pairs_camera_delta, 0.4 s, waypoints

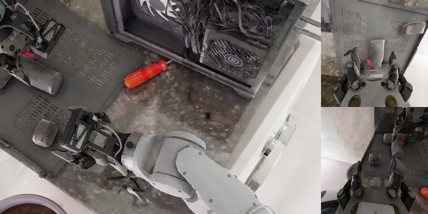R -189 49 797, -91 -21 36, 33 -89 32, 81. L -260 -92 862, 36 46 81, -40 86 -31, 82. Camera 861, 0 -34 -94

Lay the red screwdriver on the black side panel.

R: position x=+115 y=+23 z=-29 rotation rx=-0.1 ry=-0.1 rz=+0.0 grip=+1 | L: position x=+75 y=+0 z=-2 rotation rx=+0.7 ry=+5.6 rz=-23.4 grip=-10
